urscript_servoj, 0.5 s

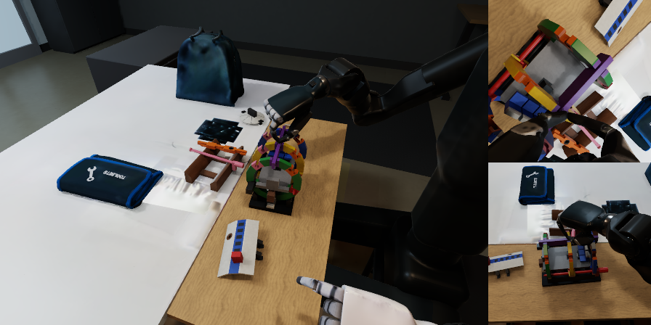R joints -47 -11 30 -17 -58 7 59, 445 44 164, 28 24 -93, 57 74 36, 0, tips 10 99 174, 10 121 182, -6 89 119, -24 94 123, -44 99 121. L joints 28 63 -15 -36 10 19 52, 298 365 148, 79 -37 -49, 61 39 69, 37, tips -14 98 176, -12 157 180, 3 103 116, 23 104 115, 41 111 118. Camera 312 608 570, 28 -72 -63, -93 -36 0
servoj([-0.8283, -0.1980, 0.5151, -0.2933, -1.0184, 0.1164, 1.0270]) # right
rq_move(255) # right
set_thumb([0.010, 0.099, 0.174]) # right
set_index([0.010, 0.121, 0.182]) # right
set_middle([-0.006, 0.089, 0.119]) # right
set_ring([-0.024, 0.094, 0.123]) # right
set_little([-0.044, 0.099, 0.121]) # right
servoj([0.4927, 1.1077, -0.2702, -0.6219, 0.1769, 0.3312, 0.9118]) # left
rq_move(146) # left
set_thumb([-0.014, 0.098, 0.176]) # left
set_index([-0.012, 0.157, 0.180]) # left
set_middle([0.003, 0.103, 0.116]) # left
set_ring([0.023, 0.104, 0.115]) # left
set_little([0.041, 0.111, 0.118]) # left

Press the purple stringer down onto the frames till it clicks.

servoj([-0.7762, -0.2141, 0.5453, -0.3022, -1.0569, 0.1120, 1.0077]) # right
rq_move(135) # left
